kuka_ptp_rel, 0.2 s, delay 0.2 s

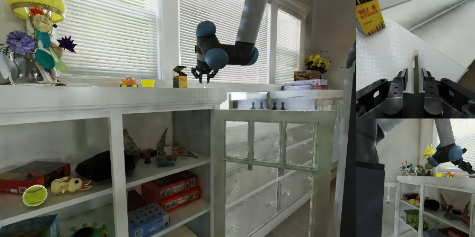R joints -214 -46 114 -207 -110 17, 595 -343 431, 39 -68 -62, -87 -50 0, 24. Camera 120 539 349, 59 -80 -11, -81 -59 -2

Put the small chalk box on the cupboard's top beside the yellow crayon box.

PTP_REL {A1 2.57, A2 -1.38, A3 5.99, A4 -4.63, A5 -0.91, A6 0.69}
GRIP(30.0)
